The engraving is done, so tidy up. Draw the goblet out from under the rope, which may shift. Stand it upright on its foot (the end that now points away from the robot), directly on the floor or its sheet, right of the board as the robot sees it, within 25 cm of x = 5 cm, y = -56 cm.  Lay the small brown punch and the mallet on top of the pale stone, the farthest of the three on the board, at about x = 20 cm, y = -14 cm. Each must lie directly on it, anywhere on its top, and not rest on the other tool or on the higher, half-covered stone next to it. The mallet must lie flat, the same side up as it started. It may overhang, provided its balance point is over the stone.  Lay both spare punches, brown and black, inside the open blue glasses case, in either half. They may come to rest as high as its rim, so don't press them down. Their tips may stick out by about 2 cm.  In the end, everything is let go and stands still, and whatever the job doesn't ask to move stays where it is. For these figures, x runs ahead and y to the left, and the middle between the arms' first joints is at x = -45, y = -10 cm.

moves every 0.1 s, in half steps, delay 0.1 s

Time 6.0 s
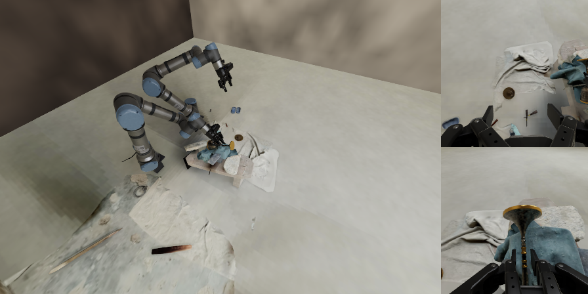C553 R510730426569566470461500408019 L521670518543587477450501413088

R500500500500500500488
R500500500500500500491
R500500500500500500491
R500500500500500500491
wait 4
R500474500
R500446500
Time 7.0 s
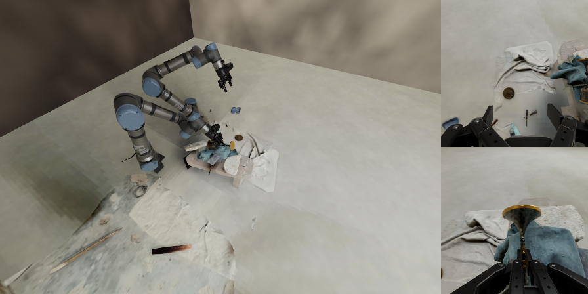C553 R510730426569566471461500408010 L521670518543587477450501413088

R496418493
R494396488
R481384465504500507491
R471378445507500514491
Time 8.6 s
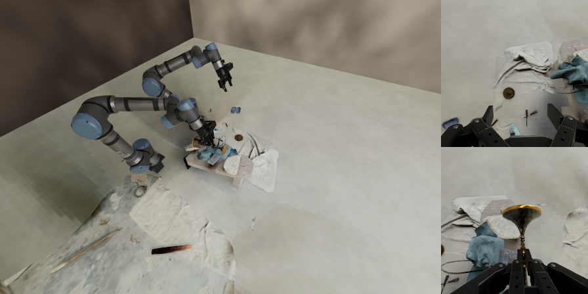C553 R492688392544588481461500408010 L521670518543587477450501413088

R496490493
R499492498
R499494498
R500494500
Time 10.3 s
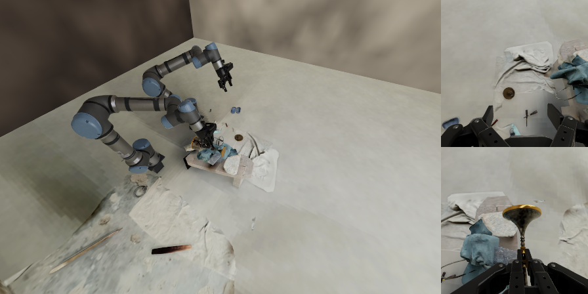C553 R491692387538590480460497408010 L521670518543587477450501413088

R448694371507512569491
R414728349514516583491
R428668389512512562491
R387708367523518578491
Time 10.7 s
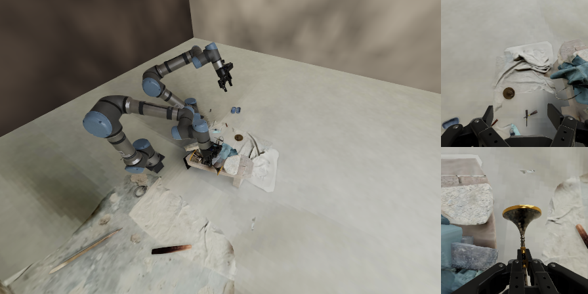C553 R485716371508598481458486410010 L521670518543587477450501413088

R407658400520514560491
R358700380533520575491
R385652409526516559491
R334688395541522573491
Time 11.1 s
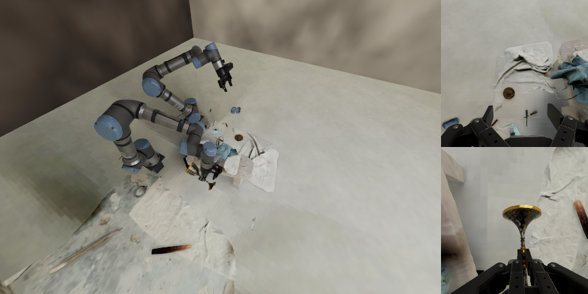C553 R473738357479597490456482412010 L521670518543587477450501413088

R367642423534518557491
R320670418547526568491
R282680424561532574491
R319646443552528561491
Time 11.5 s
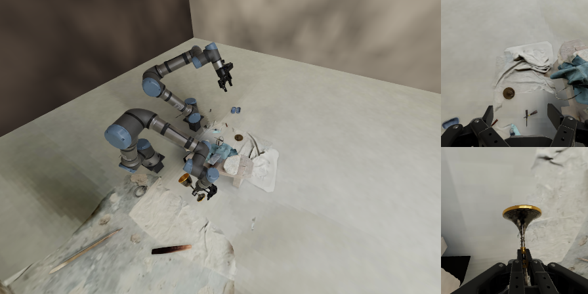C553 R455758346454588508453483413010 L521670518543587477450501413088

R296646455562532562491
R295634470566536561491
R295626483568538557491
R314606494564536550491
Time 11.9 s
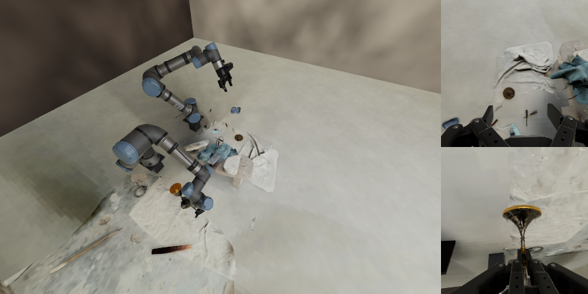C553 R430776339435568535445491417010 L521670518543587477450501413088

R356578501551530537491
R405550504535520524491
R444530505521512514491
R471516504511506508491
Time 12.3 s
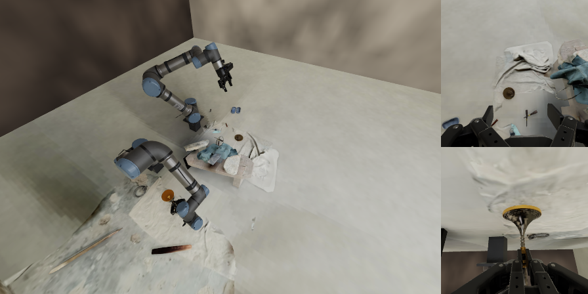C553 R412787338431546556436499423010 L521670518543587477450501413088

R486508503505502504491
R492504502
R495502503
R496502502
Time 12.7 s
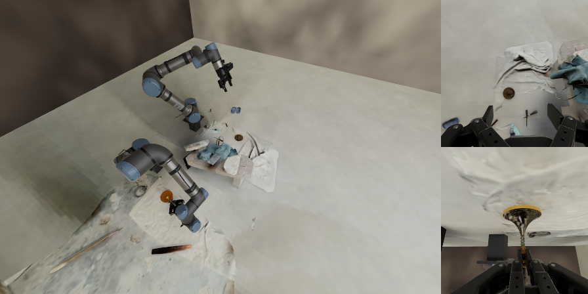C553 R410788338431543559435500424010 L521670518543587477450501413088

R496502502
R496502502
R496502502
R496502502
R496502502
R496502502
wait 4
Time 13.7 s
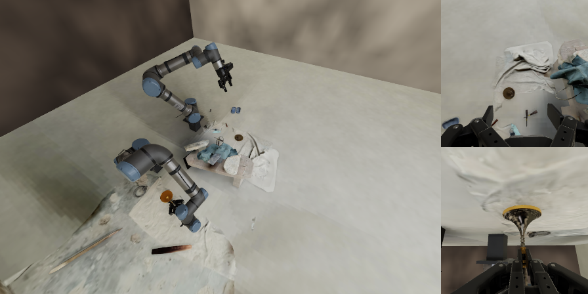C553 R409788339431542559435499424010 L521670518543587477450501413088

hold
R502502499
R502506499
R502508499
R502512499
R502512499
R502512499
R502510499
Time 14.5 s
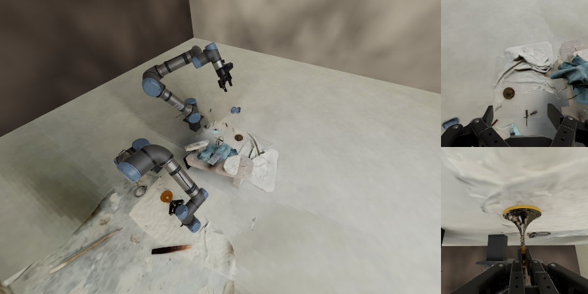C553 R409790339431542559435499424010 L521670518543587477450501413088

R502508499
R502508499
R502508499
R502508499
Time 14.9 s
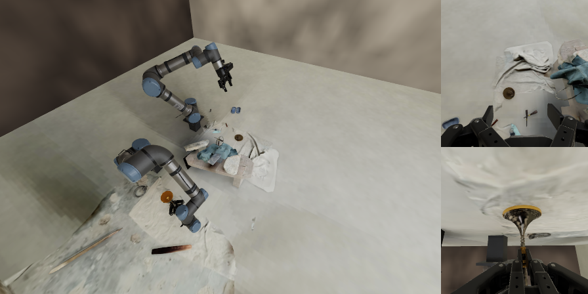C553 R409791339431542559435499424010 L521670518543587477450501413088

R502508499
R502508499
R502508499
R502508499
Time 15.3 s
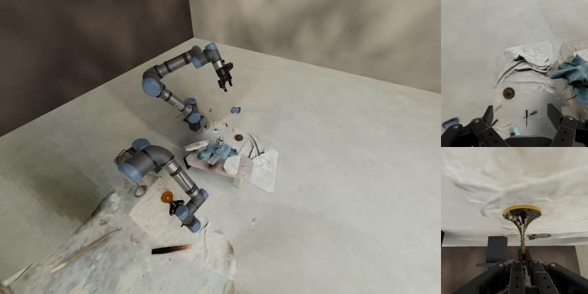C553 R409792339431542559435499424010 L521670518543587477450501413088

R502506499
R502504499
hold
hold
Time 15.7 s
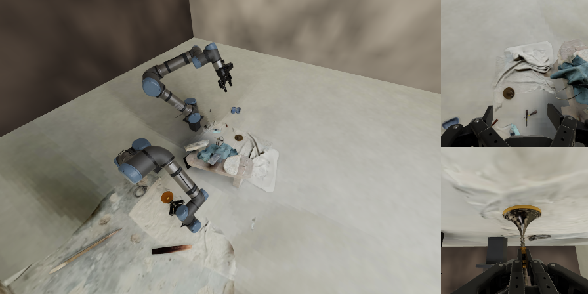C553 R409793339431542559435499424010 L521670518543587477450501413088

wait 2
R502502499500500500521
R502502499500500500521
R502502499500500500521
R502502499500500500521
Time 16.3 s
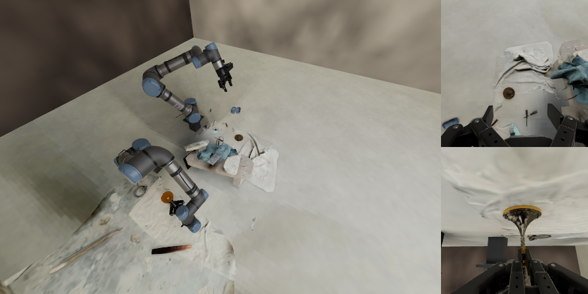C553 R409793339431542559435499424020 L521670518543587477450501413088

R502500499500500500511
hold
hold
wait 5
R516484487500500500531
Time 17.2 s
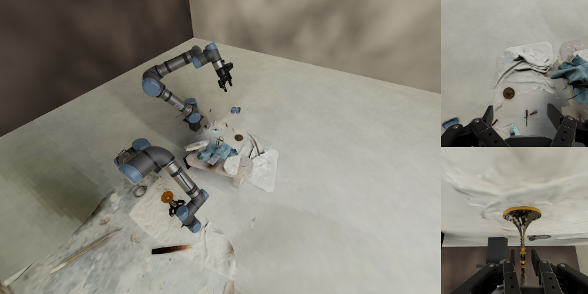C553 R409793338431542559435499424031 L521670518543587477450501413088

R534470471500500500531
R554454456500500500531
R566444445500500500531
R573436455494500492516
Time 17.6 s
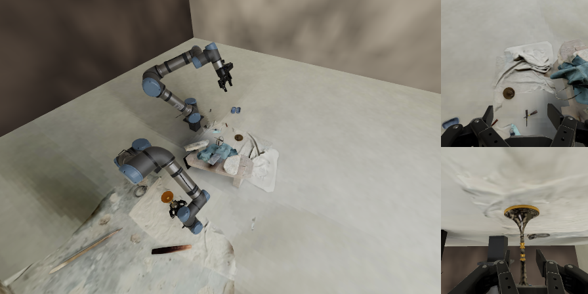C553 R413790336431542559435499424053 L521670518543587477450501413088

R575430466488500486500
R576426490480500474500
R578420511471500466500
R579420526465500459500
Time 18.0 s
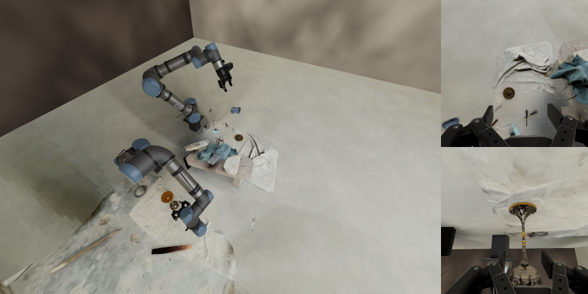C553 R421782331433548557435500424062 L521670518543587477450501413088

R576418537463500456500
R577418543462500454500
R576418546460500453500
R573420545462500454500
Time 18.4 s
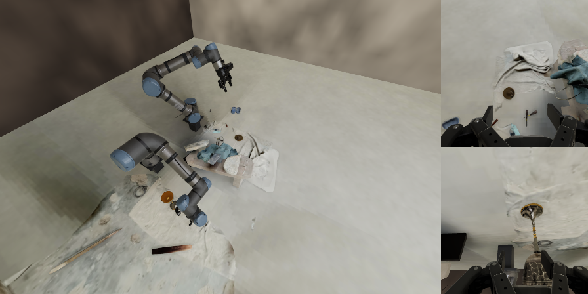C553 R432771336445569547435500424062 L521670518543587477450501413088

R570424543463500456500
R552442531472500467500
R536462522482500478500
R520478512489500488500
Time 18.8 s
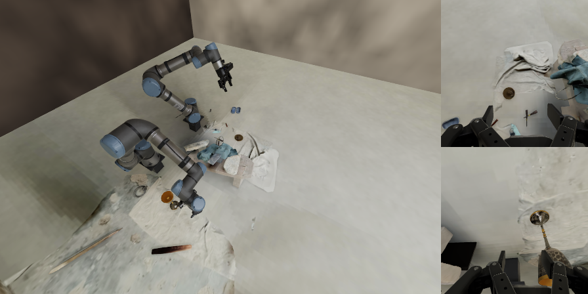C553 R439763340458583536435500424062 L521670518543587477450501413088

R510488506495500494500
R505494504
R504496503
hold
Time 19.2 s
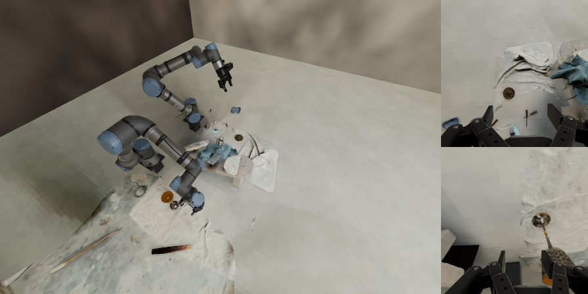C553 R440762341460585535434500425062 L521670518543587477450501413088

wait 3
R500502496501498497500
R501510481501496493500
R502524461502490487500
R501542434502484478500
R499560408503476471500
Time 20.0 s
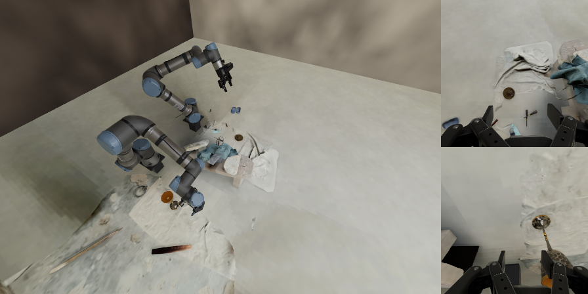C553 R441763339462586534436502423062 L521670518543587477450501413088

R496574380502470465500
R490584356499464460500
R483592338497458456500
R472598321494452454500
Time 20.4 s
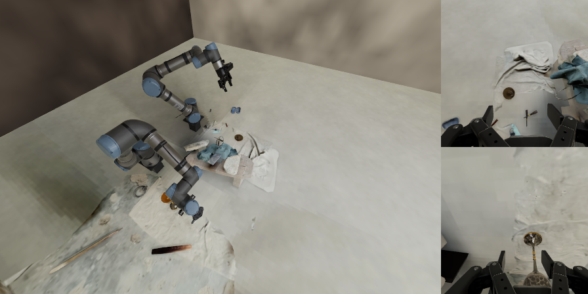C553 R441771326470590531446511416062 L521670518543587477450501413088

R460600311489448454500
R445600305485446454500
R434598304480446458500
R423592310478446462500
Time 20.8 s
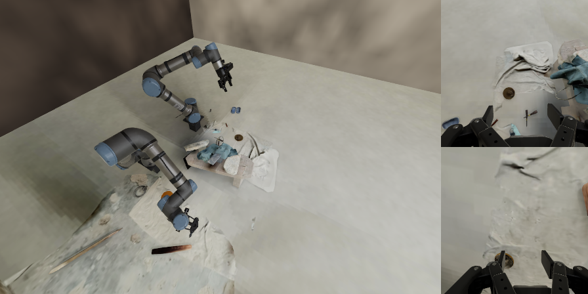C553 R437782305483596523467516407062 L521670518543587477450501413088

R417586320476448467500
R413578333474450473500
R413568351475456479500
R418558374477462483500
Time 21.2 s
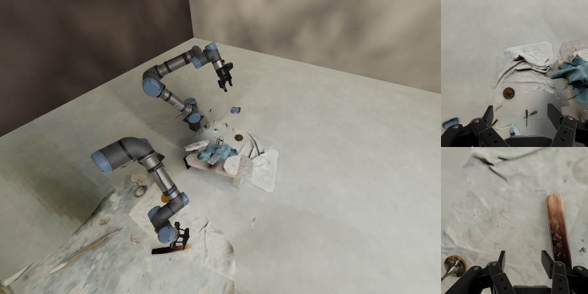C553 R428793283494599511491510401062 L521670518543587477450501413088

R428546398480468488500
R445534425486478491500
R462522452491486496500
R476514472495492498500
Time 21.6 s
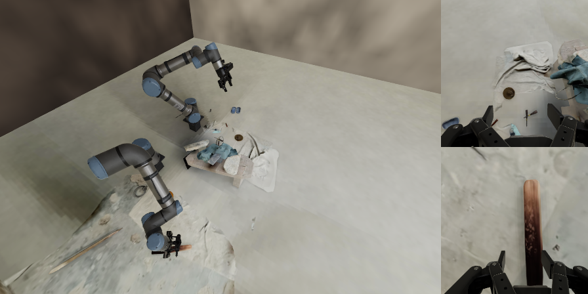C553 R420798270500600502505502400062 L521670518543587477450501413088

R485508485
R492506493
R494506497
R495504498
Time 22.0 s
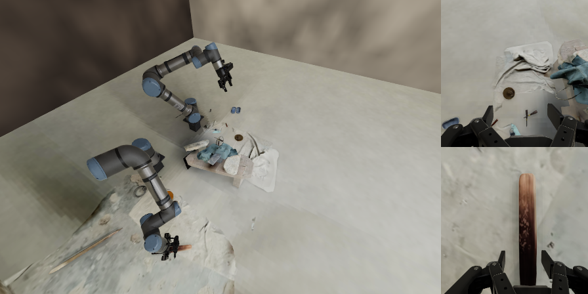C553 R418799267500600500507500400062 L521670518543587477450501413088

R496504500
R496504500
R497504499
R497504499
R498504501
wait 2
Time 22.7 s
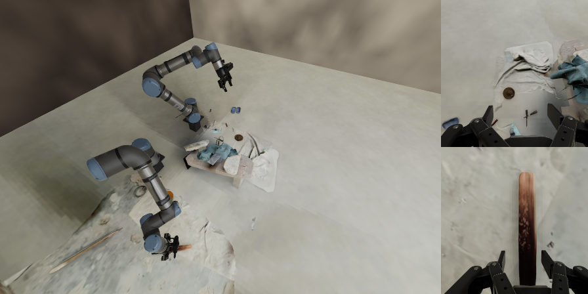C553 R418800267500600500508500400062 L521670518543587477450501413088

hold
R500508496
R503514492500498500500
R505520488
R506522486
R506522486
R505518488500498500500
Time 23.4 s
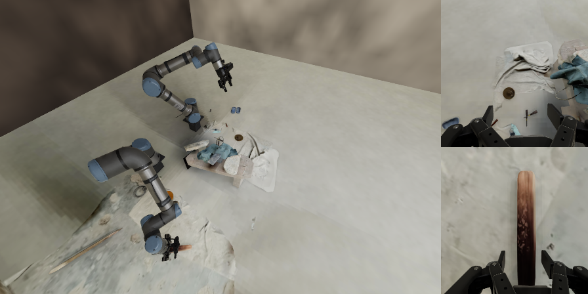C553 R418802266500600500508500400062 L521670518543587477450501413088

R504518491
R503518492
R502518495
R502516495
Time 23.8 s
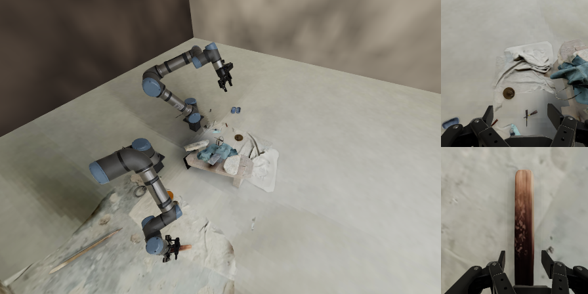C553 R419804265500600500509500400062 L521670518543587477450501413088

R500514496
R500514496
R501512497
R501510497
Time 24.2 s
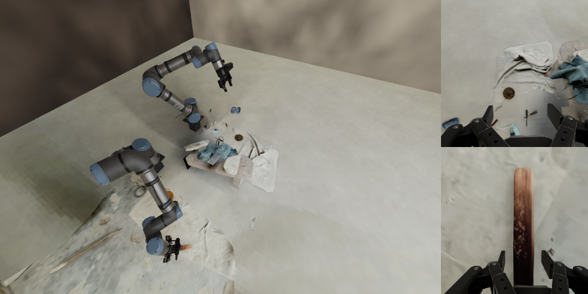C553 R419806265500600500509500400062 L521670518543587477450501413088

R501510497
R501508497
R501508497
R499508498
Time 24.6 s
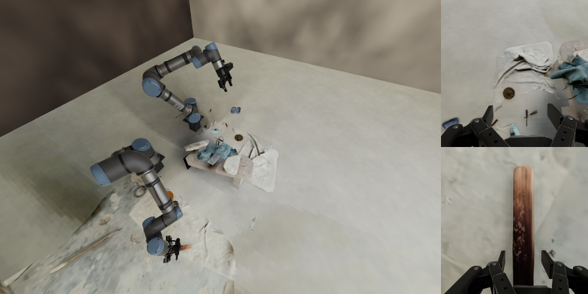C553 R419807265500600500509500400062 L521670518543587477450501413088

R500508500
R500508500
R500508500
R500508500
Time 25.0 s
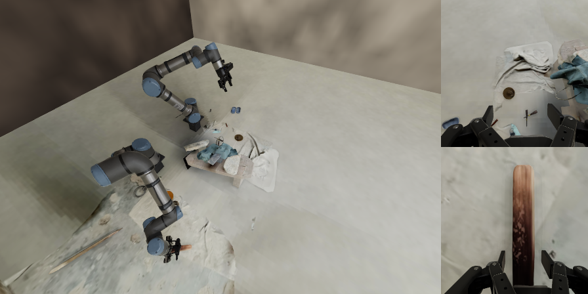C553 R419808264500600500509500400062 L521670518543587477450501413088

R500508500
R500508500
R500508500
R500506500
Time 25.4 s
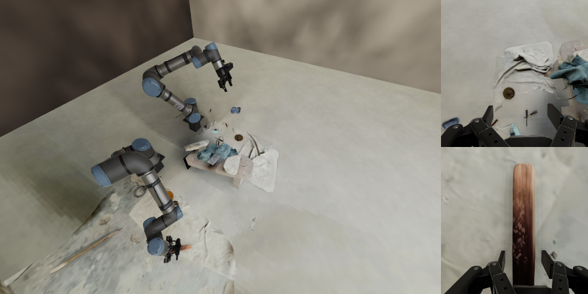C553 R419809264500600500509500400062 L521670518543587477450501413088

R500504500
hold
hold
hold
R500500500500500500460
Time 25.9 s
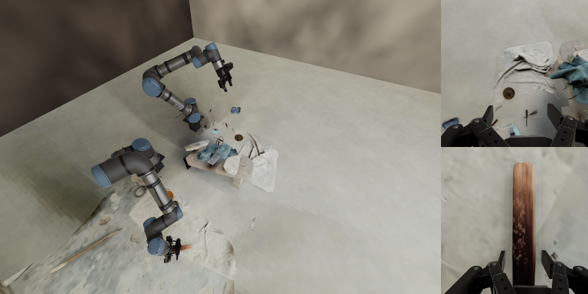C553 R419810264500600500509500400062 L521670518543587477450501413088

R500500500500500500460
R500500500500500500460
hold
R500500500500500500460
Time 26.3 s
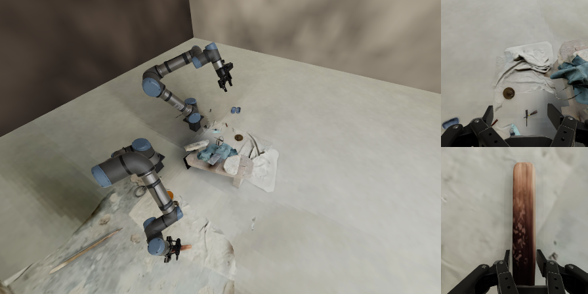C553 R419810264500600500509500400040 L521670518543587477450501413088

R500500500500500500468
R500500500500500500468
R500500500500500500468
hold
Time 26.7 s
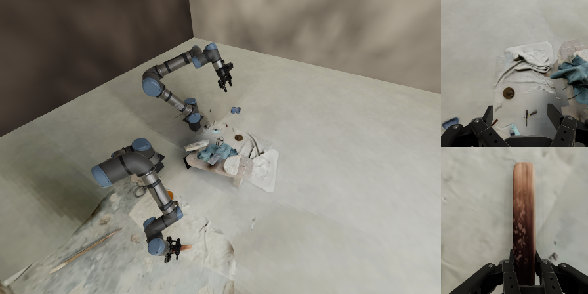C553 R419810264500600500509500400033 L521670518543587477450501413088

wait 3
R504468503
R505438506
R531410533500496500490
R555390557501494497490
R577384582501492497490
R589382598501492497490
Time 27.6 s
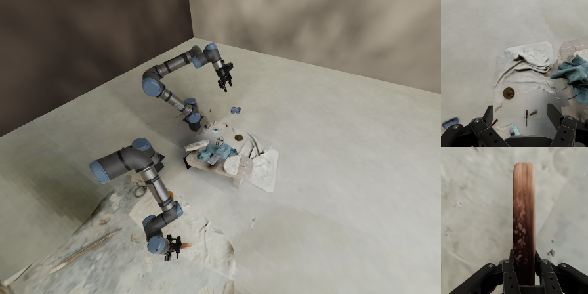C553 R422801268500600500510500401033 L521670518543587477450501413088

R573410579501494497490
R576410584501494497490
R579410590501492497490
R589402600500492496490
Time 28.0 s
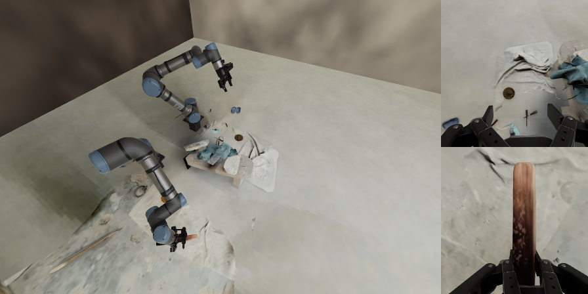C553 R431789278501600501513501401033 L521670518543587477450501413088

R597394607500492496490
R576416584498494496490
R578414588499494498490
R580412592501492497490
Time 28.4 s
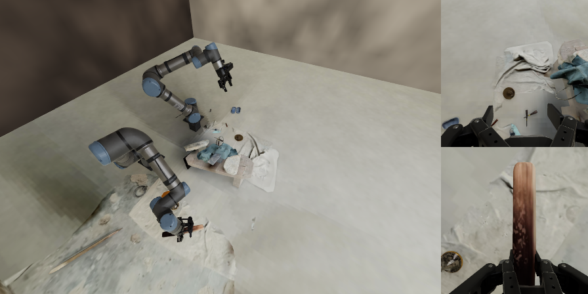C553 R442778289502600501516500401033 L521670518543587477450501413088

R587402601501492497490
R595394608501492497490
R574416585501494497490
R575414587501494497490
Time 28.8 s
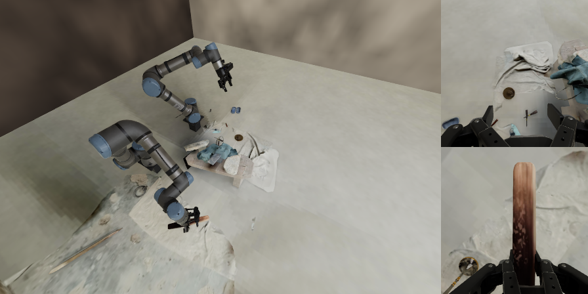C553 R451767300503600501519500402033 L521670518543587477450501413088

R579412590501492497490
R589404600500492496490
R597394607500492496490
R576416584500494496490
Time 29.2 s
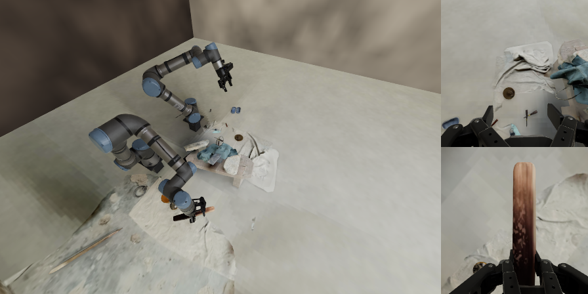C553 R462756313504600501522500403033 L521670518543587477450501413088

R578412588500494496490
R580410592501492497490
R589400600501492497490
R595392608501492497490
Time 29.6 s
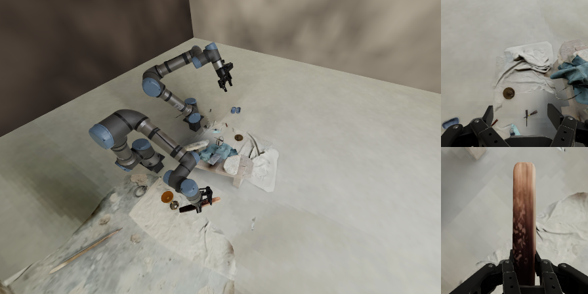C553 R471747322505600502525500403033 L521670518543587477450501413088

R574414585501494497490
R575412587500494496490
R579410590500492496490
R588400599500492496490
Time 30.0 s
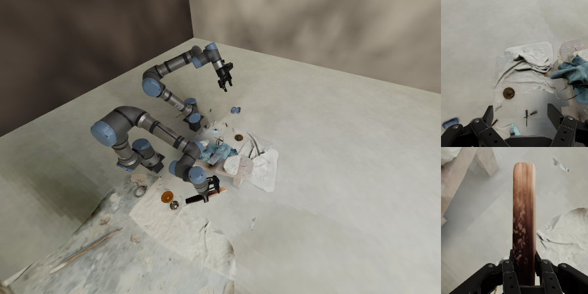C553 R480736333506600502528500404033 L521670518543587477450501413088

R595392608500492496490
R574414585499494498490
R568422577499494498490
R559430570499494498490
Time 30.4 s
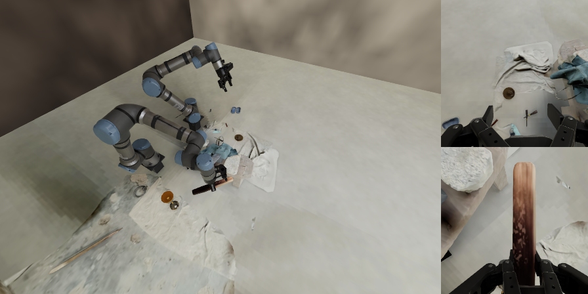C553 R491725345507600502531500405033 L521670518543587477450501413088

R545446551
R530462536
R518476522
R508486511
